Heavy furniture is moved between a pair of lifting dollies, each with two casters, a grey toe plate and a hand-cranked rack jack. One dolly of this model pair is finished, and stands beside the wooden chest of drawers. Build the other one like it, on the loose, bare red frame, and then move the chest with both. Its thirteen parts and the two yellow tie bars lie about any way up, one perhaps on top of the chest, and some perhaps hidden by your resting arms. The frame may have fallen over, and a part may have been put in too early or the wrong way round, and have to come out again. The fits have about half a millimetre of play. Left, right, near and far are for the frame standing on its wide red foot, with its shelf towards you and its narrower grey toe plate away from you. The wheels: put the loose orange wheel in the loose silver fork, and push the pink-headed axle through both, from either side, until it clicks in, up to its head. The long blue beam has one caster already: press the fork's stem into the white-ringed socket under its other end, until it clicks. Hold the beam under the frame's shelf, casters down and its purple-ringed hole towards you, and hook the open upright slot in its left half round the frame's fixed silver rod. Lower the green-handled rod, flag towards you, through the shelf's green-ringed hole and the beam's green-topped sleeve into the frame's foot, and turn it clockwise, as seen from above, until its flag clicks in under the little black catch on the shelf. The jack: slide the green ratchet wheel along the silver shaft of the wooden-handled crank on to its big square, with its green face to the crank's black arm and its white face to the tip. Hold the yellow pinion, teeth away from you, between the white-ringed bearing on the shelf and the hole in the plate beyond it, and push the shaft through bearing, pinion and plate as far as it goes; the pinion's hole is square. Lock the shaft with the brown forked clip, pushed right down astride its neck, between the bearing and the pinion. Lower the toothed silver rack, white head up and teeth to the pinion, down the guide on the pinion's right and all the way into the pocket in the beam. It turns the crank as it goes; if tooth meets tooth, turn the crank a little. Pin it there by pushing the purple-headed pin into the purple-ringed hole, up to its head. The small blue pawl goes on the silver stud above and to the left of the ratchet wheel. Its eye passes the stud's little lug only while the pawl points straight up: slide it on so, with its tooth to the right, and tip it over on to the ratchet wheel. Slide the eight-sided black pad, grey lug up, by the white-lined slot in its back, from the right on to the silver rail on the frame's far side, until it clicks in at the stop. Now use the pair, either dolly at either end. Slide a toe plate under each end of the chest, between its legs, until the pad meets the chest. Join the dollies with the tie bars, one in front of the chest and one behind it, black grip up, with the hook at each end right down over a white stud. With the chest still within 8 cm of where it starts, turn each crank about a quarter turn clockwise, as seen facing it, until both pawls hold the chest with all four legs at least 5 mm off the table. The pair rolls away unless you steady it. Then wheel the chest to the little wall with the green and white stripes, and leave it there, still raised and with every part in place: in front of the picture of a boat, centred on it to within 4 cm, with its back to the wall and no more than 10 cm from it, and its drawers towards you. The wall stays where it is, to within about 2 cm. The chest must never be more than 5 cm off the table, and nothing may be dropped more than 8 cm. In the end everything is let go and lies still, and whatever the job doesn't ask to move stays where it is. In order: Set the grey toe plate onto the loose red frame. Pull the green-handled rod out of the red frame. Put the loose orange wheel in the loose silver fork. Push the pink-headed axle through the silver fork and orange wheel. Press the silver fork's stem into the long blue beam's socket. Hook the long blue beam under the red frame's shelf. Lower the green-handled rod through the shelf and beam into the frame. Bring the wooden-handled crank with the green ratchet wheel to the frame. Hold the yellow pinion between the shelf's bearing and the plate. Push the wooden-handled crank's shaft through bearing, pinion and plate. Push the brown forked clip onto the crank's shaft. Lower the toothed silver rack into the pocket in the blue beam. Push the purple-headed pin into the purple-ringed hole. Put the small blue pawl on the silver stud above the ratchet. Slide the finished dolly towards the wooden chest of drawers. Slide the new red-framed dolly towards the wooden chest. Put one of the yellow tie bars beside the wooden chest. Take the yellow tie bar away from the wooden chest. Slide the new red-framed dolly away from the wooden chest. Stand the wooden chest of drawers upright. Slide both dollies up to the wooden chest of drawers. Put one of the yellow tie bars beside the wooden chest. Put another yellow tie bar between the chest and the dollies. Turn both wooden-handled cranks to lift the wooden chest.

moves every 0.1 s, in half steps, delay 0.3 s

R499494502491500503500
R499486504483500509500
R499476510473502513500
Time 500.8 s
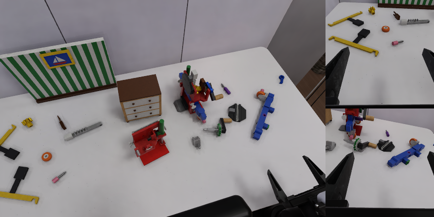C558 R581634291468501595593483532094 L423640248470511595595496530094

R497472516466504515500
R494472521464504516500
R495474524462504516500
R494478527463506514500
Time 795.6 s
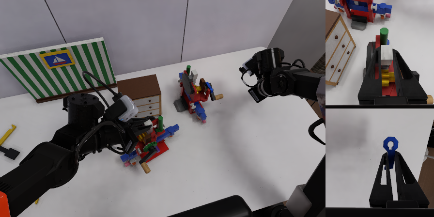C558 R589651362531577556572442539008 L494626314573549548555500417014

R450466464504468478493
R452468465504468478493
R454470464504468478493
R456470464504468478493
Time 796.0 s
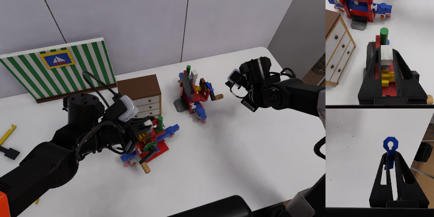C558 R580648354530572562550433554008 L494626314573549548555500417014

R456470464504468478493
R458468465504468478493
R458470465504468478493
R458472465506470479493
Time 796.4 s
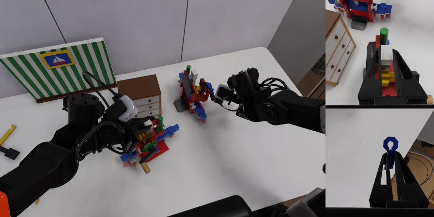C558 R571645347528568568524427564008 L494626314573549548555500417014

R458472465506468479493
R460474465504468480493
R462472466504468480493
R460472467506468479493
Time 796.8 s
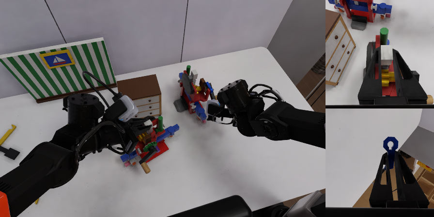C558 R563641340524563574495425566008 L494626314573549548555500417014

R460474467506468479493
R460474467506468481493
R460474467506468481493
R460474467508468481493
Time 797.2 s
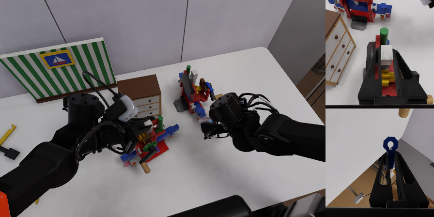C558 R555638333517559579468428561008 L494626314573549548555500417014

R460476467508468481493
R458476467508468481493
R455474468508470481493
R453476467508468481493
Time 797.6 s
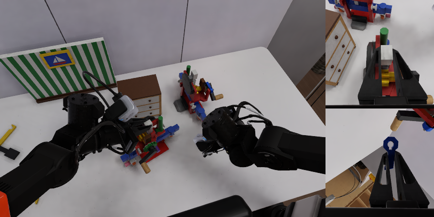C558 R547636327508555583443434549008 L494626314573549548555500417014

R453478467508468481493
R451478467507468483493
R449478466507468483493
R448478466509468484493
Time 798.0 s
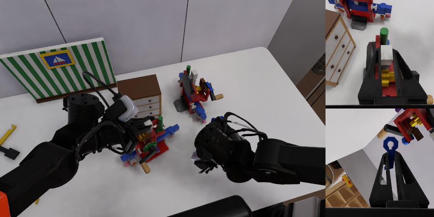C558 R539634320498552585423445532008 L494626314573549548555500417014

R446480465510468482493
R444482465509468484493
R442484464507468483493
R440486463507468483493
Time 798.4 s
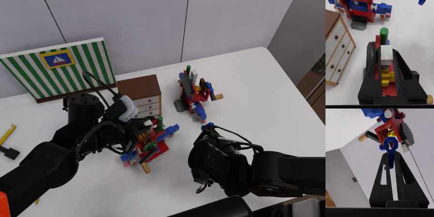C558 R530631313486550586410458510008 L494626314573549548555500417014

R436486462507468483493
R433490459507468483493
R431492459507468483493
R429498458506468485493
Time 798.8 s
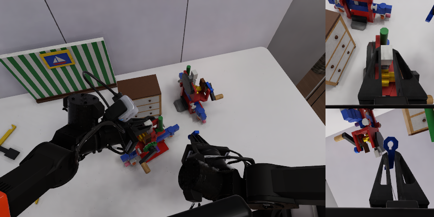C558 R520630305475549584405473487008 L494626314573549548555500417014

R428500460506468485493
R451498475504480493493
R454498478503484497493
R454498478504482495493
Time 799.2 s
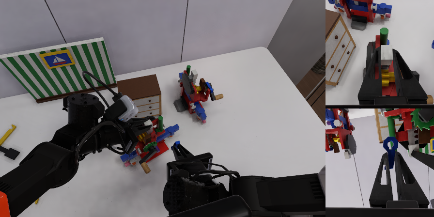C558 R507631297464549579407489465008 L494626314573549548555500417014

R451498475504480495493
R461498482503486497493
R469496493502490501493
R470494502502492501493
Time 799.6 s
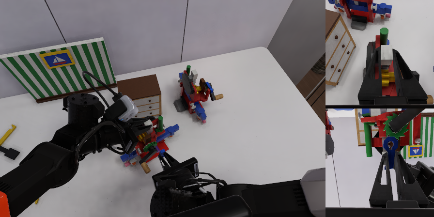C558 R499632293458550576412496453008 L494626314573549548555500417014

R475492507
R477492506499498502493
R481492509499498502493
R481492509501496502493
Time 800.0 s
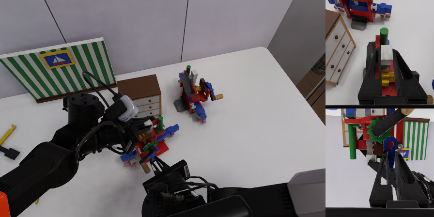C558 R494633291454550573415499448008 L494626314573549548555500417014

R483492509
R485492508499498504493
R491490508
R495486509
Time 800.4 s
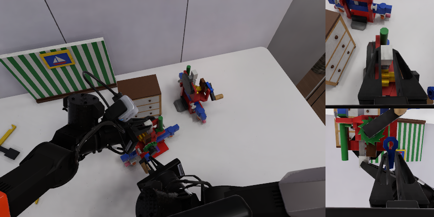C558 R492634292453551573416501445008 L494626314573549548555500417014

R496486507
R496486505
R496486505
R496486505
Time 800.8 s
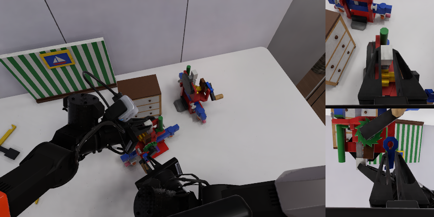C558 R491634292453551572417501445008 L494626314573549548555500417014

R497490503
R499494502
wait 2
R494494500504500501493
R489488501508502502493
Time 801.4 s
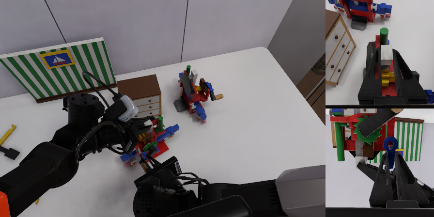C558 R490633293453551572417500445008 L494626314573549548555500417014

R491492503506502502493
R494498507
R497504503
hold
hold
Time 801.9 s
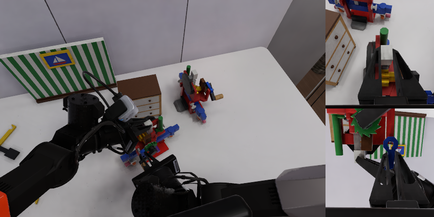C558 R489631294452548574416501445008 L494626314573549548555500417014

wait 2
R499502502
R498504501498500499493
R496506507
R493504510
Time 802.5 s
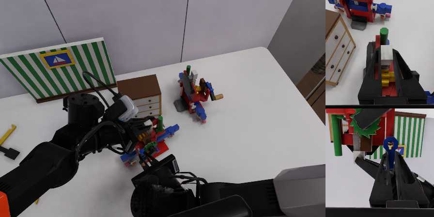C558 R489631294452548574416501445008 L494626314573549548555500417014

R495502511
R493500510
R492500512
R495500511
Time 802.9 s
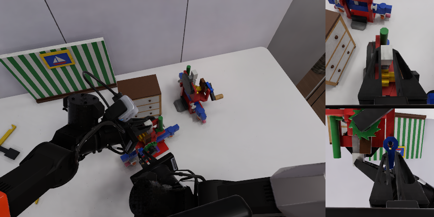C558 R488632295452549573416501445008 L494626314573549548555500417014

R493498510
R492498512
R495500511
R496500505
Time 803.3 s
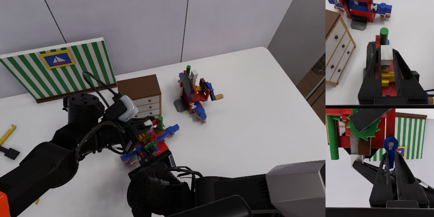C558 R486632297452549573416501445008 L494626314573549548555500417014

R499498504
R499500504
R501498504
R501498504
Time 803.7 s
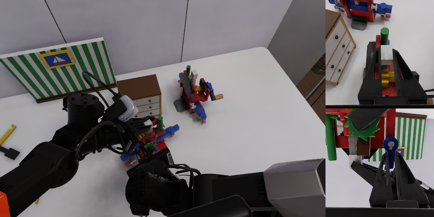C558 R486632298452549573416500445008 L494626314573549548555500417014

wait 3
R501498502496500505493
R504498501492502512493
R506498502489502517493
R508502500488500519493
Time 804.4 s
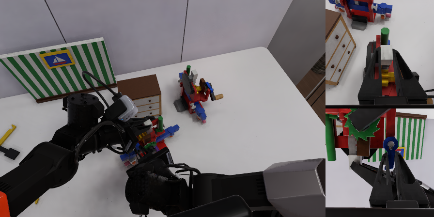C558 R485632298451549572417499445008 L494626314572549548555500417014

R508500500487500521493
R508502500487502523493
R508502500487500521493
R508502500487500521493
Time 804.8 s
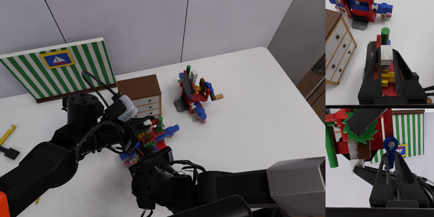C558 R485632299446548569417484446008 L494626314572549548555500417014

R508502500486500521493
R508504500486500521493
R508502500486500521493
R508502500487500521493
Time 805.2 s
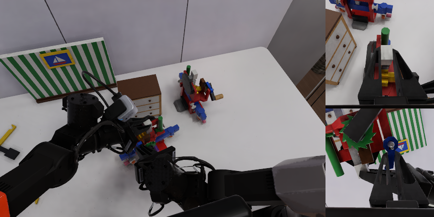C558 R486632299439545565421466449008 L494626314572549548555500417014

R509504498487498521493
R507504498486498521493
R508504500486500521493
R506504500486500521493
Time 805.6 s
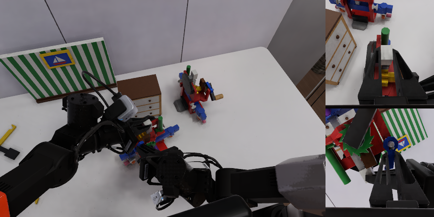C558 R487632299432540561428450452008 L494626314572549548555500417014

R507508498486500521493
R507510498486500519493
R505508497493498510493
R502508499
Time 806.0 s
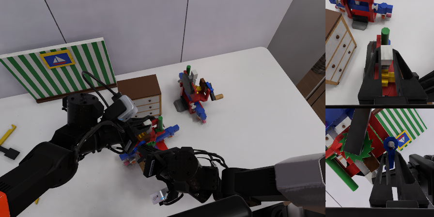C558 R487633300426535557437434458008 L494626314572549548555500417014

R503506497
R503504497
R503504497
R502504499
